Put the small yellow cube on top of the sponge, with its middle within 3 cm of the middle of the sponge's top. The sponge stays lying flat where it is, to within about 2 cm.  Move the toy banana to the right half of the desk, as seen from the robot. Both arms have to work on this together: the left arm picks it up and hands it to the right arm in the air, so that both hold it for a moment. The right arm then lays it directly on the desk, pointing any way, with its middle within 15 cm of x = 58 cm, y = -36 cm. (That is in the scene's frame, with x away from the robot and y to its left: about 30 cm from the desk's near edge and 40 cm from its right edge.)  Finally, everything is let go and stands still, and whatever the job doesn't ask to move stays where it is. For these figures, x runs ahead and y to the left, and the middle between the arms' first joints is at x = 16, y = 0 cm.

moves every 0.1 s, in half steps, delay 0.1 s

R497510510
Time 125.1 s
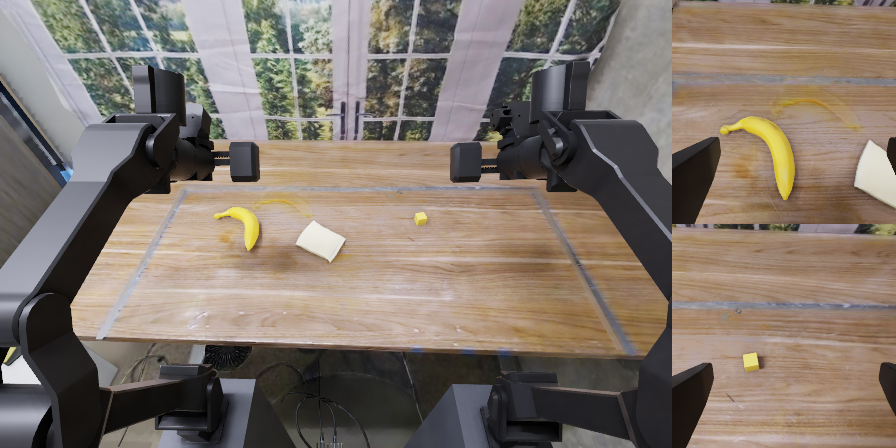C546 R569589371501565576600498500087 L446588371503565576600498497086

R491536537496496501500
R479572569492490500500
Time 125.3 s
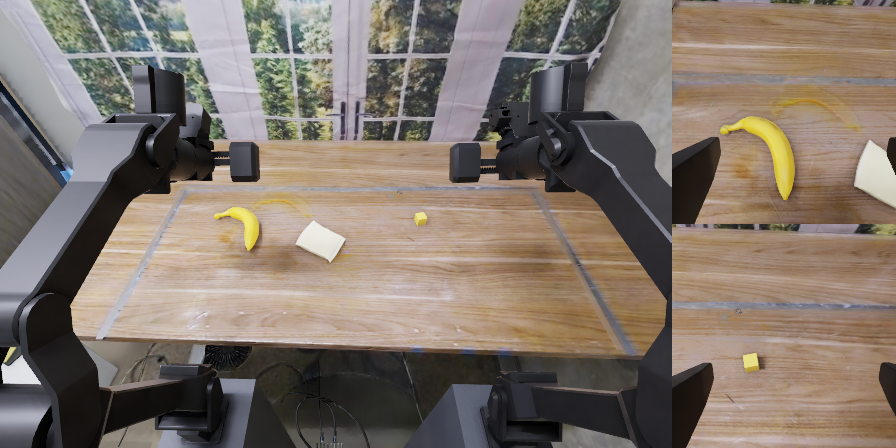C546 R569591373501565576600498501087 L446588371503565576600498497086

R471608589488484498500
R461638593485482500500
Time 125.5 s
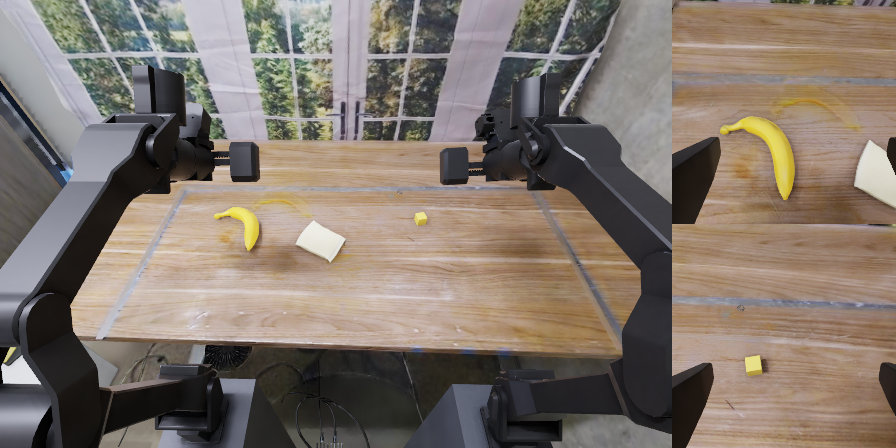C546 R567600381498568573600498505087 L446588371503565576600498497086

R457654585485482500500
R456656568487482500500
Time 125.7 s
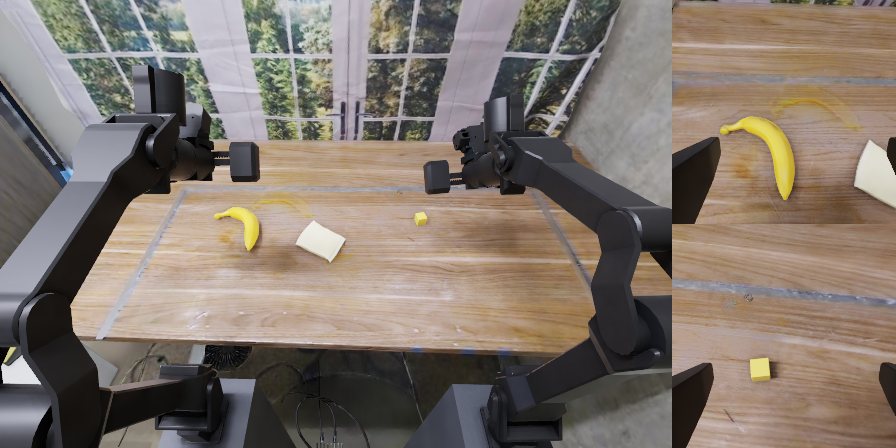C546 R563614389493572569599498511087 L446588371503565576600498497086

R461646547489484501500
R468618528491486501500
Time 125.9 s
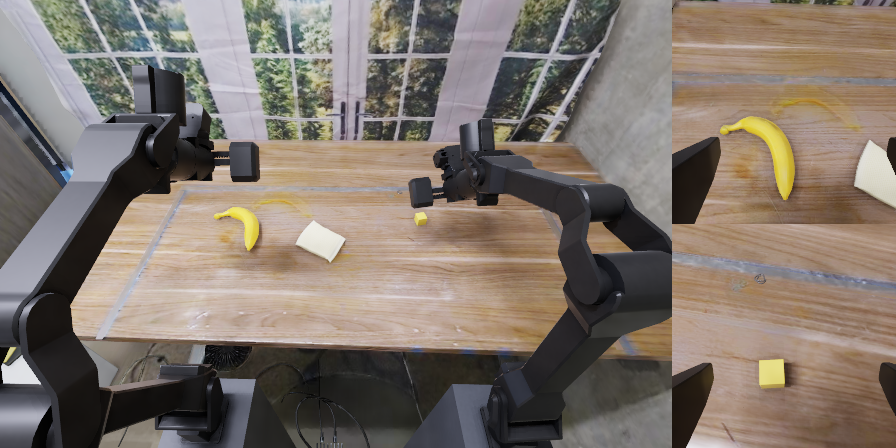C546 R558630395489575565598499518087 L446588371503565576600498497086

R481576515494492500500
R492530506
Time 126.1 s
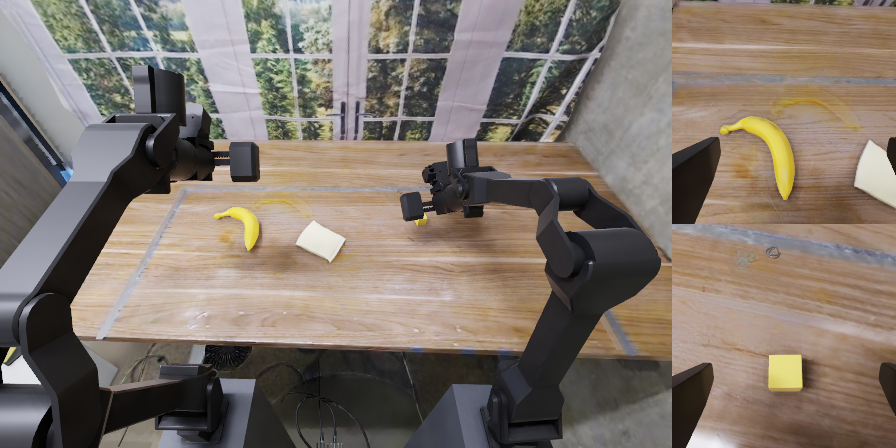C546 R555641397486577563598500522087 L446588371503565576600498497086

R498506501
hold
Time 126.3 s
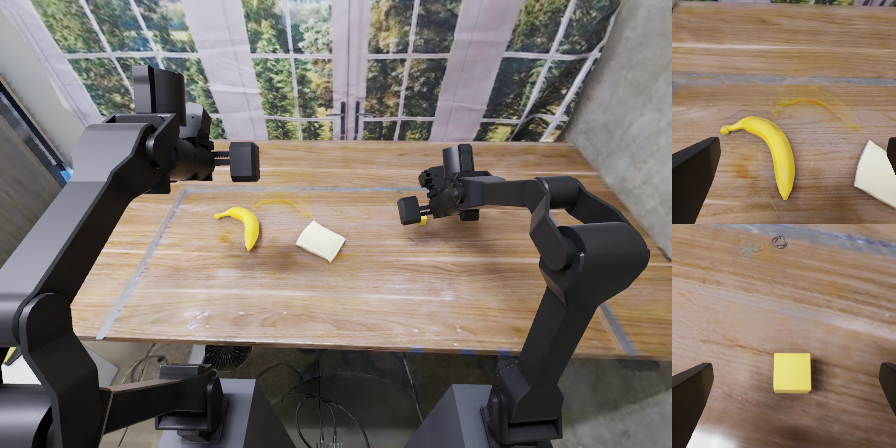C546 R554643398485577562597500523087 L446588371503565576600498497086

hold
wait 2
R499510504500500500467
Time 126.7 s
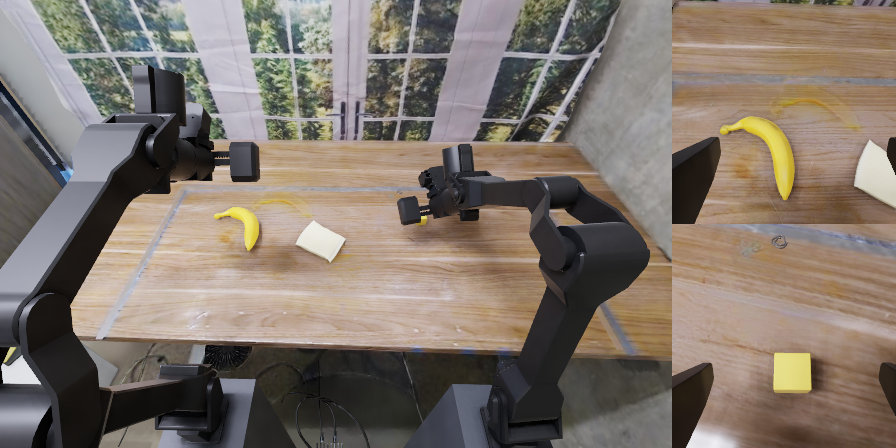C546 R554643398485577562597500523087 L446588371503565576600498497086

R500522506500502500467
R499528510500502500482
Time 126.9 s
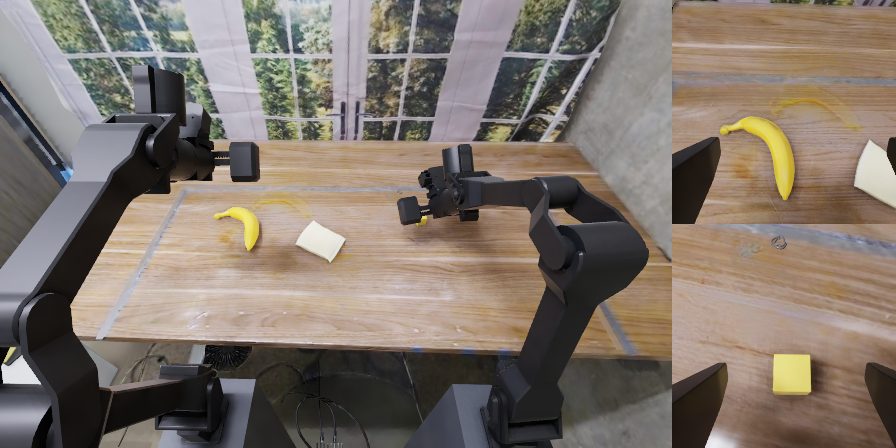C546 R554644398485577562597500523061 L446588371503565576600498497086

R497530510
R495530509
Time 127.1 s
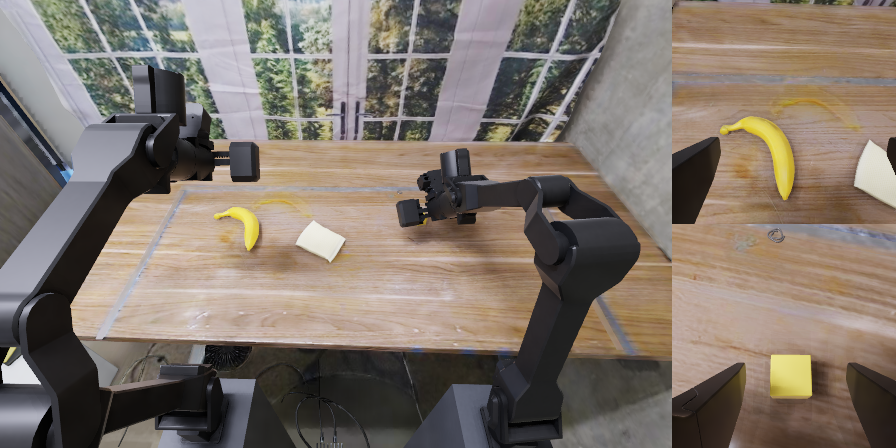C546 R554647399486577562598500522054 L446588371503565576600498497086

R495530509
R498530508
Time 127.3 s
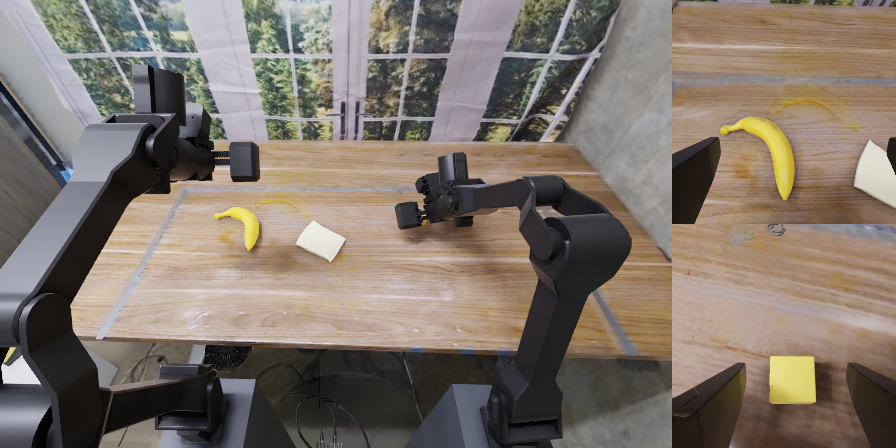C546 R554650400486577562598500522053 L446588371503565576600498497086

R498522506
R501510502499502502460
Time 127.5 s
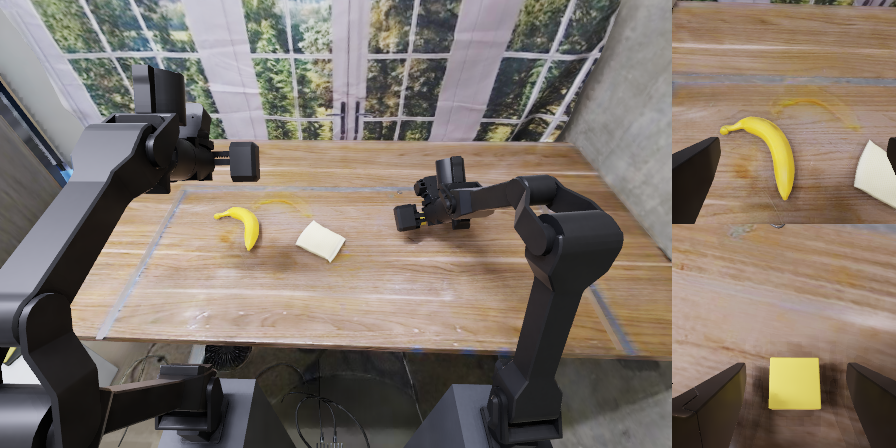C546 R554653401486577562598500522053 L446588371503565576600498497086

R500504500499502502460
R500502500500500500463
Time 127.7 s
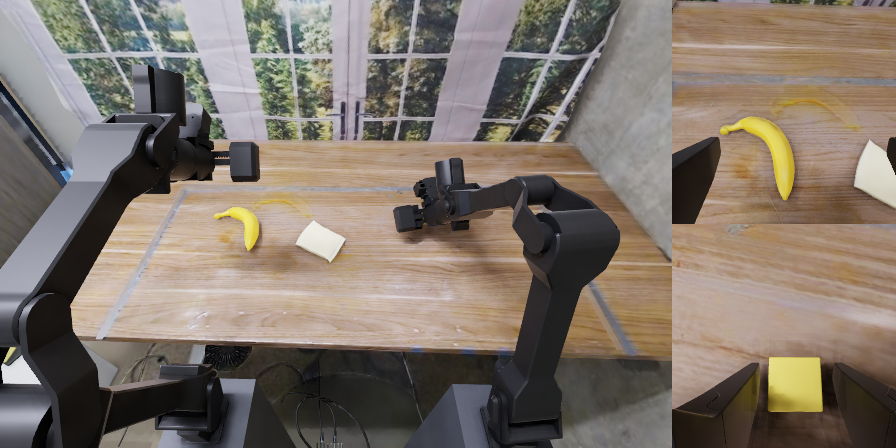C546 R554653401486577562598500522030 L446588371503565576600498497086

R501502498498500499481
R501502498498500499482
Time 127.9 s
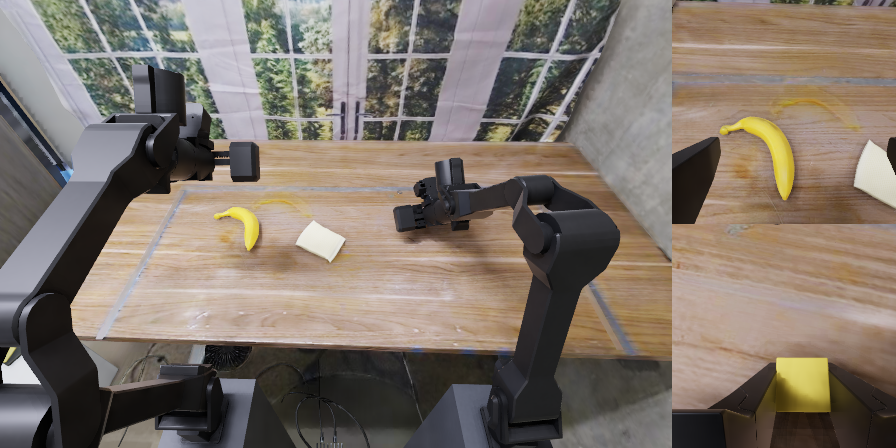C546 R554653401486577562598501521019 L446588371503565576600498497086

R500502500500500500482
R500502500500500500482
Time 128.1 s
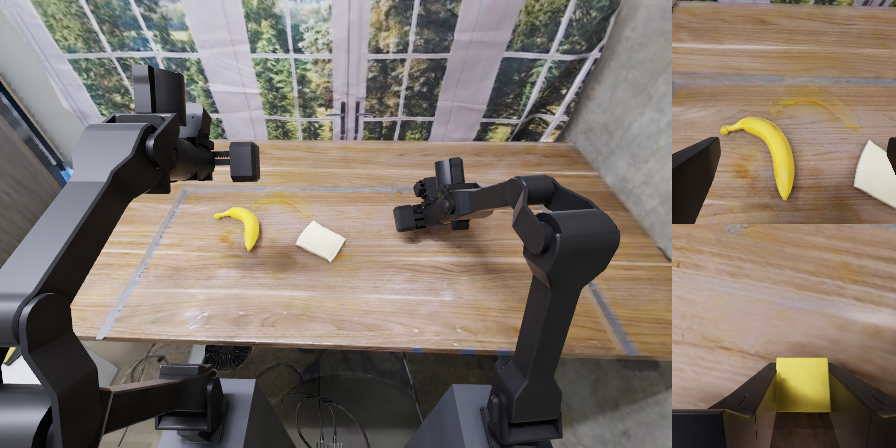C546 R554653401486577562598501521019 L446588371503565576600498497086

R485458495
R470416489
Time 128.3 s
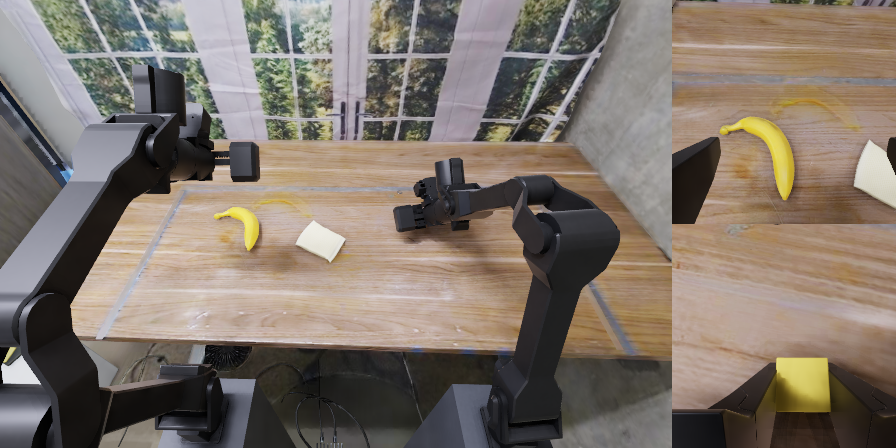C546 R554652401486577562598500521019 L446588371503565576600498497086

R474430496
R492476500
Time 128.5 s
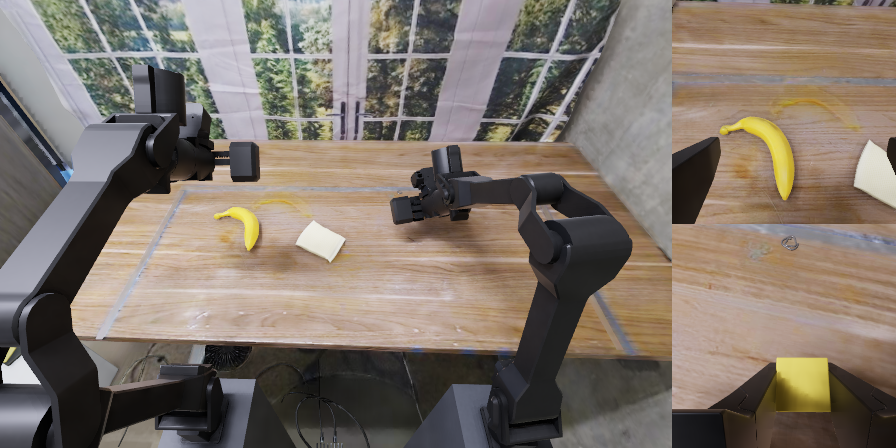C546 R550644400486577562598500522019 L446588371503565576600498497086

hold
hold
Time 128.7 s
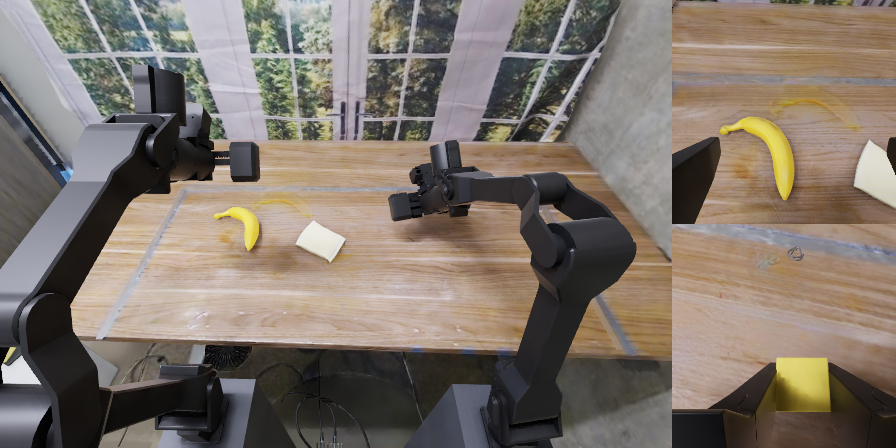C546 R550643400486577562598501521019 L446588371503565576600498497086

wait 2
R471500499500488500490
R398498500499460498490
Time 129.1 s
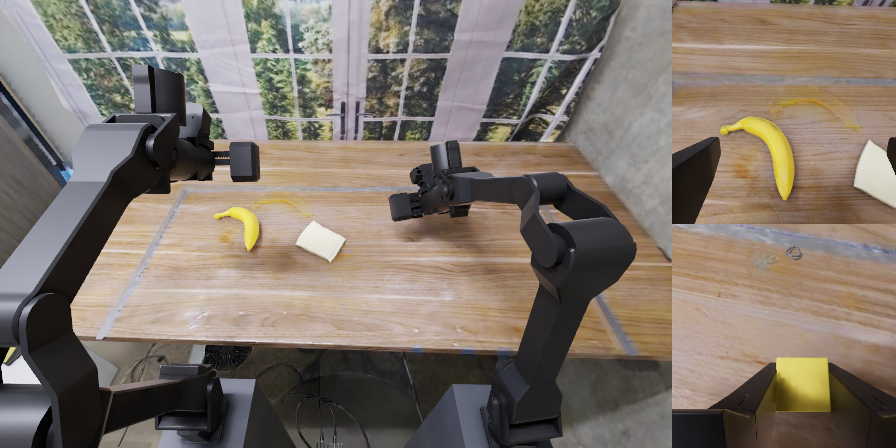C546 R549643400486577562598500522019 L446588371503565576600498497086

R310500486499426498490
R253498458499402498490
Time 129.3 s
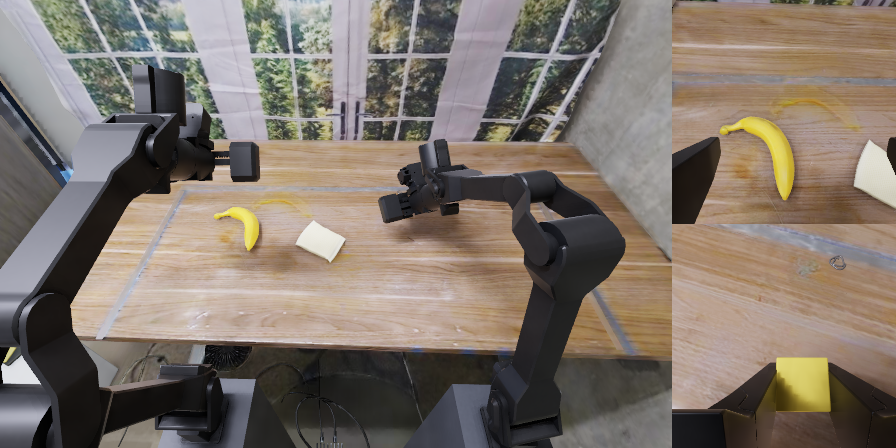C546 R537643400476578558592500538019 L446588371503565576600498497086

R247498431500396500490
R285498418502410501490
